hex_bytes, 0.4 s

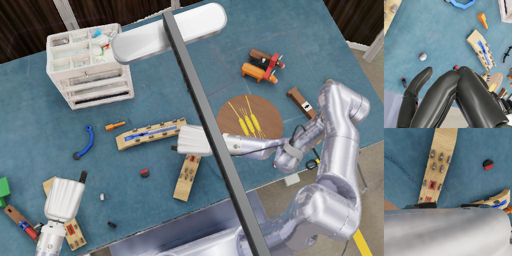R -16 1150 374, -21 98 2, -98 -21 -1, 38, tips -15 95 117, -32 123 143, -31 74 86, -43 74 67, -58 71 57. L -308 1107 253, 29 85 44, 35 -52 78, 45, tips 23 91 123, 45 124 144, 34 77 77, 47 83 63, 62 81 51. Camera 1262, 0 94 35, 100 0 0

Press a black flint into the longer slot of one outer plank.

8028057FD7F880080088F8008008008008008008008008008008008008008008006C481699886B973B3173D800800800800800800800800800800800800800800800
